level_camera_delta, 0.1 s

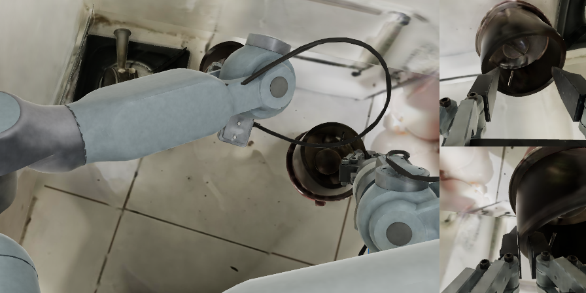R 223 971 236, 7 88 48, -100 7 2, 8. L 22 1046 384, -9 93 35, -95 -18 24, 52. Camera 1209, 0 97 25, 100 0 0

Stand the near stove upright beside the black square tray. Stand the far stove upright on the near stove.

R500500500500500500492 L476488481505499514540
